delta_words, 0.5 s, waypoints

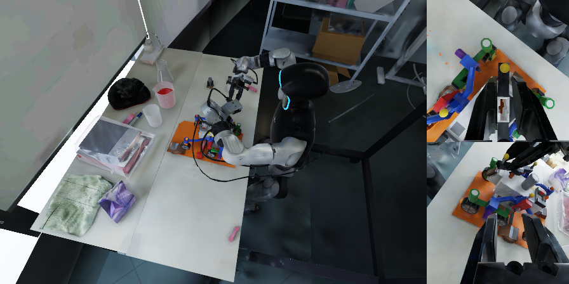R 88 729 680, -26 44 -86, -86 -50 0, 25. L 71 745 554, 49 85 21, 42 -2 -91, 11. Camera 902, 0 85 53, 100 0 0

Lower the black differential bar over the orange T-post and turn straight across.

R right 0 tipaway 0 open 1 L down 3 away 1 tipleft 2 close 11
